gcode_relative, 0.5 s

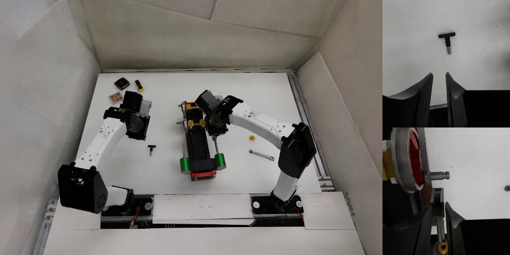R 276 -59 138, 37 2 -93, 8 -100 2, 18. L 259 251 142, 36 -9 -93, -21 -98 1, 19. Camera -178 44 953, 51 0 -86, -1 -100 0

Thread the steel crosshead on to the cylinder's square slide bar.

T1 G91 G1 X1.8 Y0.0 Z2.0 A0.8 B2.8 C2.1 S0.0
T2 G91 G1 X0.0 Y0.0 Z0.0 A0.0 B0.0 C0.0 S19.3
